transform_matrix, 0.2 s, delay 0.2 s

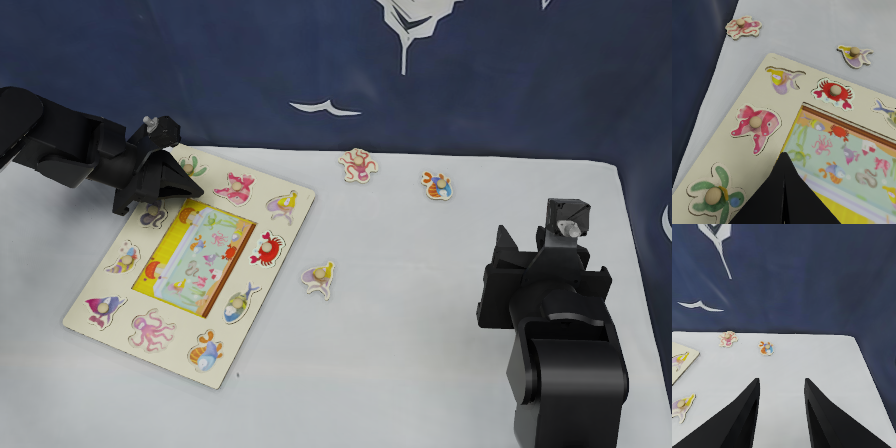R 371 -192 215, 91 -1 -42, 0 -100 1, 34. L 508 177 56, 5 -75 -66, -100 -7 1, 0. Camera 96 -21 747, 47 1 -88, 3 -100 0
right matrix: 0.421 -0.004 0.907 0.371 0.006 -1.000 -0.007 -0.192 0.907 0.009 -0.421 0.215; gripper: 0.034
left matrix: 0.059 -0.997 0.047 0.508 -0.658 -0.074 -0.750 0.177 0.751 0.014 -0.660 0.056; gripper: 0.000

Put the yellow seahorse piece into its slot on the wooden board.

right matrix: 0.493 0.130 0.860 0.364 0.065 -0.992 0.113 -0.149 0.868 0.000 -0.497 0.175; gripper: 0.035
left matrix: 0.119 -0.985 0.121 0.527 -0.657 -0.170 -0.734 0.211 0.744 0.008 -0.668 0.036
